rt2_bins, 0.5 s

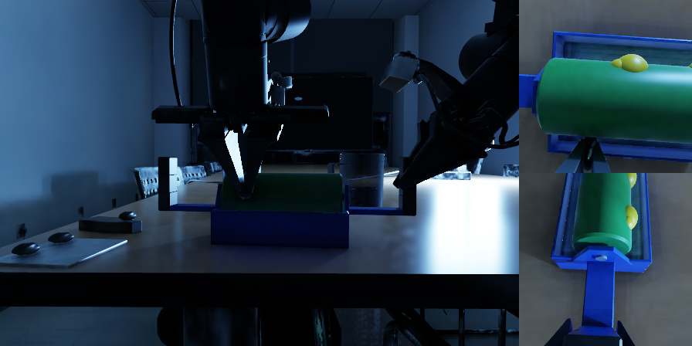R 430 -144 70, 6 70 -72, 99 -10 -2, 28. L 411 31 62, 38 -2 -92, -10 -99 -2, 6. Camera -48 -3 92, 100 4 -4, 4 -100 0

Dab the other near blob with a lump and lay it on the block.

0 125 128 127 128 127 120 255 113 144 133 128 130 126 255
